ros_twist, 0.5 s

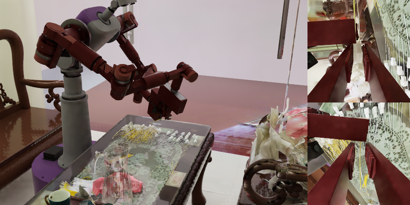R 431 -41 166, -31 15 -94, 80 -49 -34, 14. L 436 -13 154, 78 -57 -27, -22 16 -96, 12. Camera 959 -1676 866, -32 88 -34, 94 34 0

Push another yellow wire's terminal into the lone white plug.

right_twist: {linear: {x: 0.030, y: -0.075, z: 0.042}, angular: {x: -0.02, y: -0.10, z: 0.06}}
right_gripper: {position: 0.012}
left_twist: {linear: {x: 0.013, y: 0.045, z: -0.010}, angular: {x: 0.16, y: 0.30, z: -0.10}}
left_gripper: {position: 0.000}
